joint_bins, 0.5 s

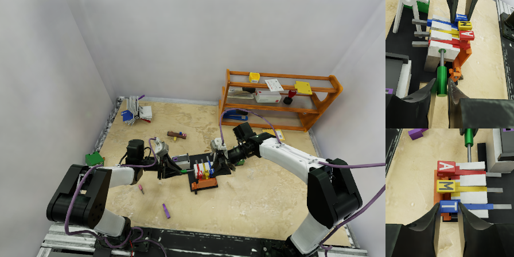R joints 32 103 71 -40 -59 -61, 254 -15 120, -28 83 -48, 96 25 -12, 23. L joints -5 88 25 31 74 13, 253 125 101, 16 -98 -15, -94 -19 30, 14. Camera -83 53 819, 62 4 -79, 8 -100 2

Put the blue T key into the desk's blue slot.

128 127 127 131 127 127 28 128 128 128 128 128 128 0
